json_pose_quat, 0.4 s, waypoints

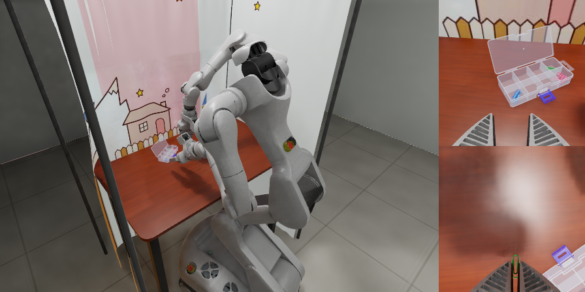R 472 -114 58, 15 5 -99, 29 95 9, 6. L 420 27 68, 78 -10 -62, -12 -99 0, 37. Base. Camera -452 791 923, 50 -66 -56, -80 -60 0
{"right": {"position": [0.472, -0.114, 0.058], "rotation": [0.069, 0.151, 0.985, 0.036], "gripper": 0.006}, "left": {"position": [0.420, 0.027, 0.068], "rotation": [0.027, 0.897, -0.055, 0.438], "gripper": 0.037}, "base": [0.000, 0.000, 0.000]}

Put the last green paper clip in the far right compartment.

{"right": {"position": [0.557, -0.089, 0.058], "rotation": [0.127, 0.248, 0.957, 0.086], "gripper": 0.001}, "left": {"gripper": 0.038}}
